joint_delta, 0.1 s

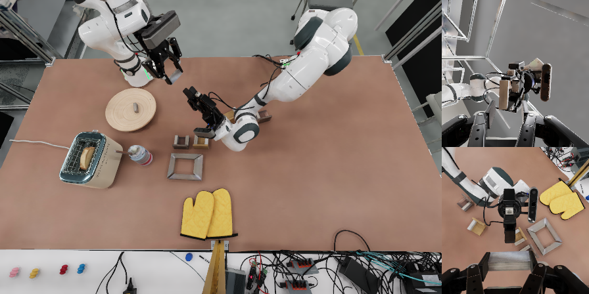R joints 34 -22 7 -124 8 125 -20, 383 -140 450, 24 31 -92, 85 -52 5, 62. L joints -21 56 -25 -86 -110 72 48, 410 -95 407, -34 -58 74, 38 64 67, 43. Camera 828 28 931, -35 -1 -94, 0 100 -1

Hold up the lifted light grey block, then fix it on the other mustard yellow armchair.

R506538498521524519492460 L500500500500500500500501
